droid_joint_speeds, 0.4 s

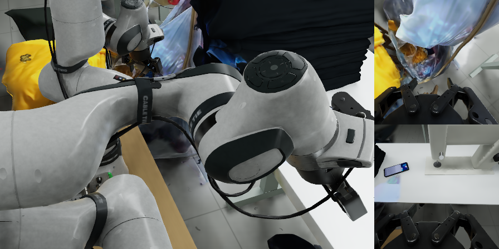R joints -2 -64 -10 -162 -6 128 -6, 354 -292 905, 51 0 -86, -1 -100 -1, 89. L joints 52 5 10 -157 25 179 -12, 237 630 591, 11 28 -95, 77 -63 -9, 89. Camera -49 -618 1465, 26 70 -67, 94 -35 0

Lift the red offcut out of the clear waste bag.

[0.00, 0.00, 0.00, 0.00, 0.00, 0.00, 0.00, 0.00, 0.80, 0.43, -0.61, 0.02, -0.25, 0.51, -0.04, 0.00]
